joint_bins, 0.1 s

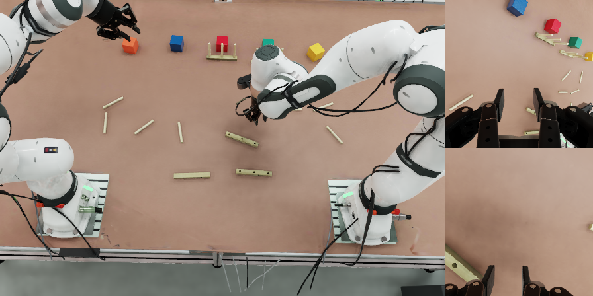R joints 32 11 19 -138 -5 142 31, 288 -151 74, -8 -6 -99, 40 -91 3, 33. L joints 8 -22 -23 -139 -43 128 -10, 456 294 331, 17 -47 -87, 29 -82 50, 40. Camera -315 0 1169, 40 -1 -91, 2 -100 2

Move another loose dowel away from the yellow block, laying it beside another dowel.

125 124 127 123 131 128 120 96 128 128 128 128 128 128 128 118
